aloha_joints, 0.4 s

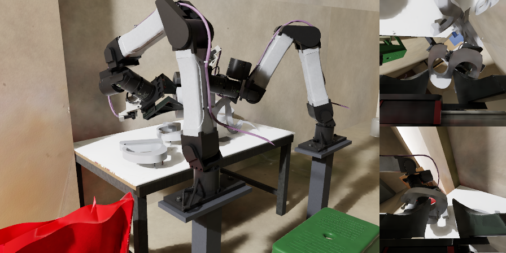R joints 49 106 45 76 -3 25, 311 110 211, 59 77 25, 79 -47 -39, 59. L joints 8 97 71 -80 56 -27, 243 173 183, -5 -84 -54, 70 -42 58, 63. Camera -538 835 378, 71 -65 -26, -67 -74 0
[0.137, 1.695, 1.243, -1.404, 0.971, -0.468, 0.73, 0.863, 1.854, 0.777, 1.332, -0.059, 0.437, 0.67]

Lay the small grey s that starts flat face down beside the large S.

[0.137, 1.692, 1.243, -1.405, 0.973, -0.471, 0.53, 0.863, 1.854, 0.777, 1.328, -0.053, 0.430, 0.00]
